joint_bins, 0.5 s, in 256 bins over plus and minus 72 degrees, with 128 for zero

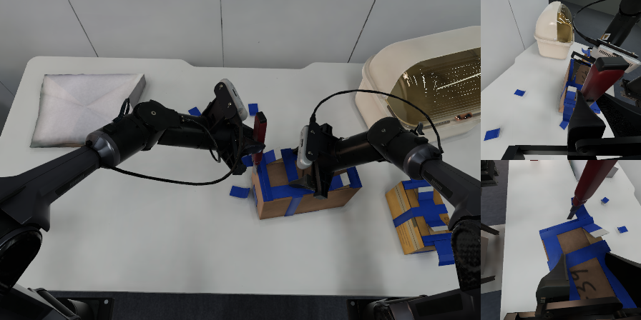R joints 7 94 -53 46 48 -103, 304 -147 156, 11 59 -80, 98 -18 1, 73. L joints -33 100 -69 -69 38 81, 318 -47 255, 19 -81 -55, -93 -33 16, 28. Camera -8 -8 845, 43 -2 -90, -1 -100 2

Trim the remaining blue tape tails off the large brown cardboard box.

128 128 128 128 128 128 189 131 132 123 129 126 129 0
